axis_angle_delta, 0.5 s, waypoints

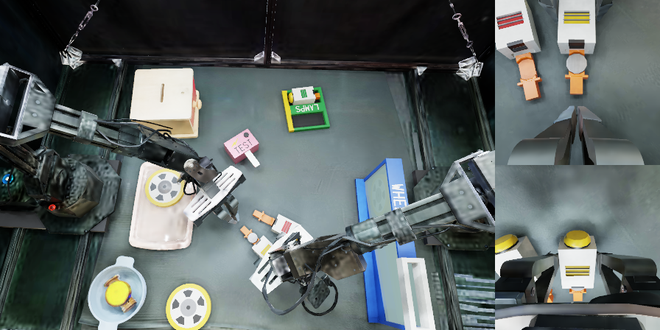R -130 -19 24, 11 13 -98, -74 67 1, 40. L -53 71 38, -32 -38 -87, -75 66 -1, 0. Camera -201 28 784, 36 2 -93, 4 -100 -1

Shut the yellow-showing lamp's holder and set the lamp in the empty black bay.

right rotation: -0.48 0.29 0.83 0.1; gripper: 0.0
left position: 0.0 -0.1 -1.9; rotation: 0.36 0.56 0.75 0.6
